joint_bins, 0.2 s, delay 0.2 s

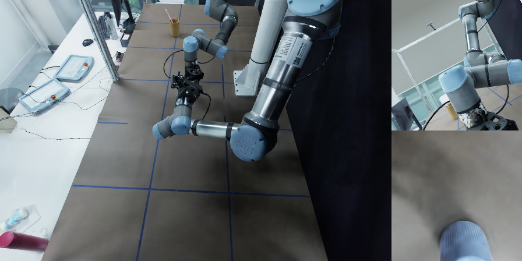R joints 25 -21 63 -90 107 -45, 430 140 91, 0 0 -100, 89 45 0, 87. L joints -58 -109 -71 -243 -127 -20, 437 341 344, -2 -100 0, -88 2 -47, 88. Camera 372 1118 1010, 2 -57 -82, -100 -3 1

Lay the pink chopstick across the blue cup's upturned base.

133 126 148 107 128 123 255 128 128 128 128 128 128 255
